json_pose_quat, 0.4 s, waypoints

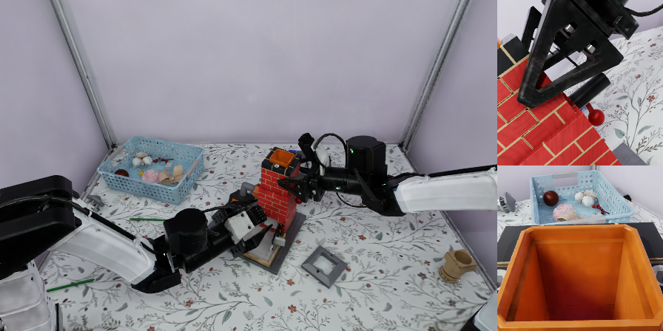R 355 -74 201, 45 85 -26, 88 -47 -1, 74. L 244 3 176, 63 -77 -7, -68 -51 -53, 61. Camera -184 17 678, 77 1 -64, 1 -100 -1
{"right": {"position": [0.355, -0.074, 0.201], "rotation": [0.316, -0.680, -0.407, -0.522], "gripper": 0.074}, "left": {"position": [0.244, 0.003, 0.176], "rotation": [0.111, 0.547, -0.483, 0.674], "gripper": 0.061}}

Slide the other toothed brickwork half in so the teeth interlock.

{"right": {"position": [0.356, -0.074, 0.201], "rotation": [0.316, -0.680, -0.406, -0.522], "gripper": 0.092}, "left": {"position": [0.243, 0.006, 0.167], "rotation": [0.107, 0.558, -0.495, 0.658], "gripper": 0.062}}
